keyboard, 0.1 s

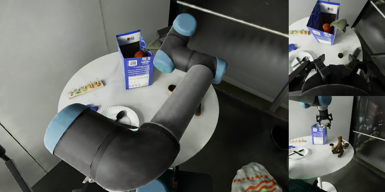R 108 578 742, -9 87 48, 91 -13 40, 85. Camera 870, 0 75 67, 100 0 0

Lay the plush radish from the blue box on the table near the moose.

> a2 f1 w12 i3 q5 l3
